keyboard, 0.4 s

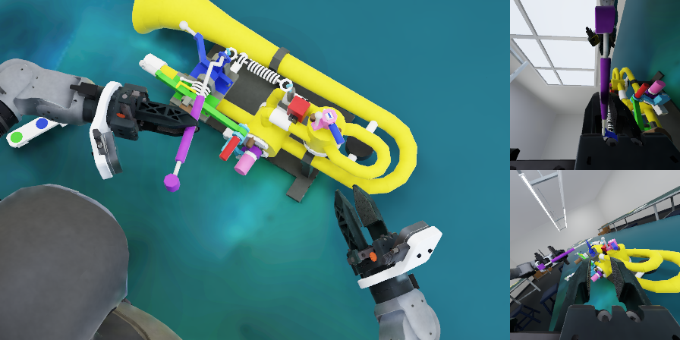R 115 764 259, -38 -15 91, 77 50 40, 26. L -82 747 343, 97 0 -23, -1 100 -8, 10. Camera 949, 0 93 36, 100 0 0

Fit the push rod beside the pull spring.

R> x1 L> d2 f1 w8 x10
